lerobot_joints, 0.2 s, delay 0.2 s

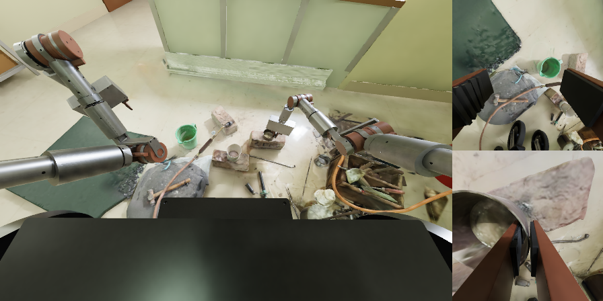R joints -47 75 71 -38 26 79 35, 701 -320 140, 0 0 -100, -40 -92 0, 8. L joints -132 -107 74 -120 34 135 -18, 589 442 465, 30 -1 -95, 60 -77 19, 72. Torso joints 10. Base. Camera 154 -1 930, 48 0 -88, 1 -100 1
{"right_j1.pos": -46.7, "right_j2.pos": 75.0, "right_j3.pos": 70.8, "right_j4.pos": -38.3, "right_j5.pos": 25.8, "right_j6.pos": 79.0, "right_j7.pos": 35.1, "right_grip.pos": 11, "left_j1.pos": -131.8, "left_j2.pos": -106.8, "left_j3.pos": 73.9, "left_j4.pos": -119.9, "left_j5.pos": 33.8, "left_j6.pos": 134.8, "left_j7.pos": -17.6, "left_grip.pos": 100, "t1.pos": 10.3, "forward.pos": 0.0, "left.pos": 0.0, "turn_left.pos": 0.0}

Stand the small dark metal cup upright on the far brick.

{"right_j1.pos": -46.4, "right_j2.pos": 75.3, "right_j3.pos": 71.0, "right_j4.pos": -37.4, "right_j5.pos": 25.6, "right_j6.pos": 78.3, "right_j7.pos": 35.2, "right_grip.pos": 41, "left_j1.pos": -131.8, "left_j2.pos": -106.8, "left_j3.pos": 73.9, "left_j4.pos": -119.9, "left_j5.pos": 33.8, "left_j6.pos": 134.8, "left_j7.pos": -17.6, "left_grip.pos": 100, "t1.pos": 10.3, "forward.pos": 0.0, "left.pos": 0.0, "turn_left.pos": -0.1}
